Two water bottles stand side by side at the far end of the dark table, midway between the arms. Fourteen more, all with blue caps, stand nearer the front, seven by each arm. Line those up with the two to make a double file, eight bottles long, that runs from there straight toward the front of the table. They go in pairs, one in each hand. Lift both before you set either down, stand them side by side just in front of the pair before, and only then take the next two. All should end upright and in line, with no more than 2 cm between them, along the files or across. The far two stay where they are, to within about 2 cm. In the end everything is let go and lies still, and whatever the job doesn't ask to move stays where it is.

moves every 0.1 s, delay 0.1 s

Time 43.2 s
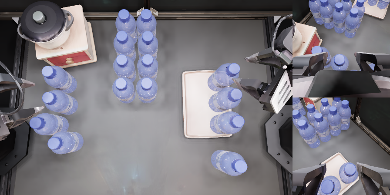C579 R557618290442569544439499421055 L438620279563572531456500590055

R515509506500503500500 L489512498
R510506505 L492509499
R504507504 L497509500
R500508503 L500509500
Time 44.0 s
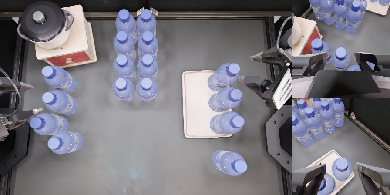C579 R561623293443568546437499423055 L435625279563571531456501590055

R498506502 L502508501
R499504501 L502505500
R499502501 L501504500
L500504500
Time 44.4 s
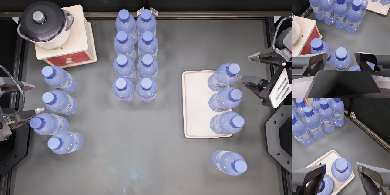C579 R561625294443569546437499423055 L436626280563571531456501590055

L500504500
L501504500
L501504500
L501503500
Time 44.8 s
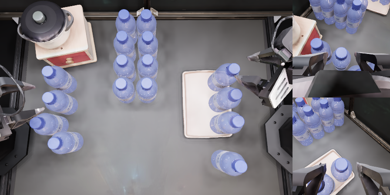C579 R561625294444569545437499422055 L436626280563571531456501590055

L500504500
L500504500
L500504500
L501504500
L500503500
L501503500
L501503500
L501503500
L501503500
L500504500
L500502500
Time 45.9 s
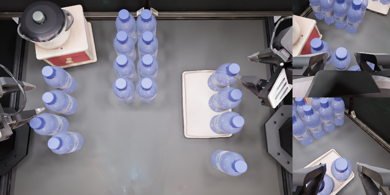C579 R560625294444569545437500422055 L436626280563572531456501590055

hold
hold
R497506502500499500500 L503508501
R496512503 L506514502
R495515504 L506516502500501500500
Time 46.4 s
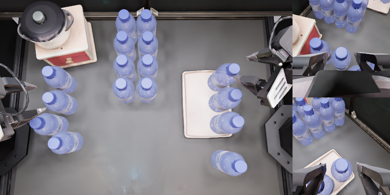C579 R559626295443569545438500422055 L437628280562572530456500590055

R497516502500499499500 L505514502
R499511501 L503509502
R499510501 L502508502
R500510501 L503508501500501501500
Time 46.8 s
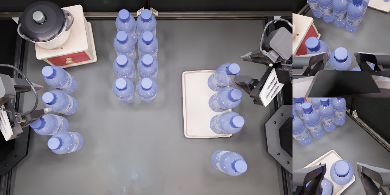C579 R558630296443569545439500421055 L438632281563572530456500590055

R499510501499499500500 L503508502
R500511502 L503508501
R500511502 L503508502
R500508500 L502506501
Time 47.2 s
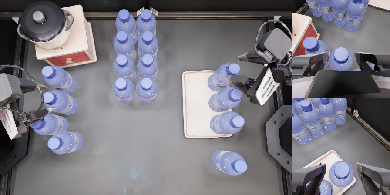C579 R557632297442569544439500420055 L439634281563572530457500590055

R501505499 L500503501
R502504498
R502503498
R502503498
R501503498
R502503498
R501502499
R501502498
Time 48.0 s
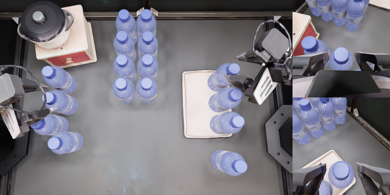C579 R557633297442569544439500420055 L439635281562572530457500590055

R502503498
R501502499
R501502499
R501502498
R502502499
R501502499
R502502498
R502502498
R501502498
R502502499
R502502498
R501502498
R502502499
R502502499
R501502498
R502502499
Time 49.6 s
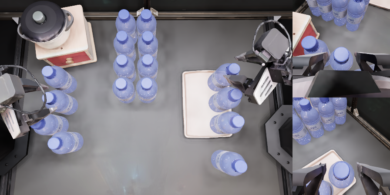C579 R557633297442569544439500420056 L439635281562572530457500590055

R502502499500500500460 L501500499500501499460
R502502498500500500460 L501499500500501499460
R502502498500500500460 L500500500500500500460
R502502499500500499473 L499501500500499500472
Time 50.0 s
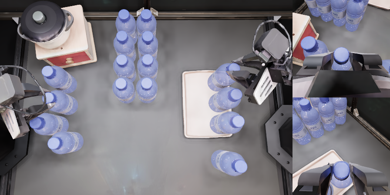C579 R557633297442569544439500420028 L440635281563572529458500591028

R502502498500500500473 L499501500500500500472
R502502498500499499473 L500501499500501501472
R500492500 L502493500
R498481502 L505484501
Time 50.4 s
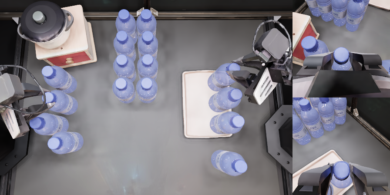C579 R557633297443570543440500420028 L439635281562572529457501590028

R494467504 L507474501
R490457506501501502490 L509465501
R482462506502499503490 L514465497501503497490
R475472504501497503490 L519468495501505497490
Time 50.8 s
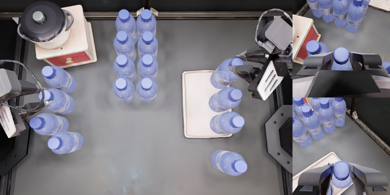C579 R555623298444571543439501421028 L440628281561574529457500590028

R466483493501493502490 L527476491501507497490
R461488485501490502490 L532483489501508498490
R468490485501491502490 L527487491501507498490
R470490482501491503490 L528488491501506497490
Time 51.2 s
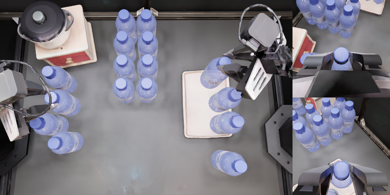C579 R544622295441572537447501415028 L448625278562575524465500594028

R470490477501490503490 L532488492501506496490
R466489472502488504490 L536488490501507496490
R465489469502488504490 L537488490501507496490
R465488469501489504490 L537488490501506497490
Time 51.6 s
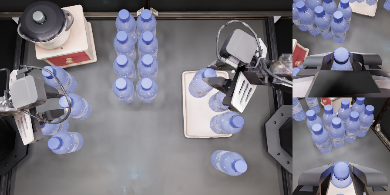C579 R535622287437572530458501409028 L457625276564575520471500596028

R465488469501489503490 L537488490501506496490
R466489469501489503490 L538487491500505496490
R465489469501489504490 L539487493500504496490
R466488470500490504490 L538486494500503496490
